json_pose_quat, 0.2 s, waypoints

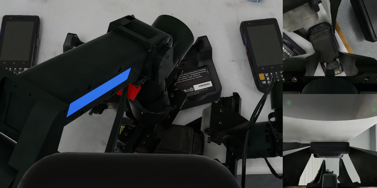R 375 -67 16, 12 89 -45, -99 13 -1, 68. L 374 -14 53, -4 -15 -99, -88 47 -3, 43. Camera -9 4 849, 50 1 -87, 2 -100 0
{"right": {"position": [0.375, -0.067, 0.016], "rotation": [0.397, -0.563, 0.637, 0.346], "gripper": 0.068}, "left": {"position": [0.374, -0.014, 0.053], "rotation": [0.057, 0.513, -0.855, 0.051], "gripper": 0.043}}

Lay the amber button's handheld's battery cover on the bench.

{"right": {"rotation": [0.397, -0.563, 0.637, 0.345], "gripper": 0.027}, "left": {"position": [0.378, -0.028, 0.055], "rotation": [0.079, 0.583, -0.806, 0.070], "gripper": 0.054}}
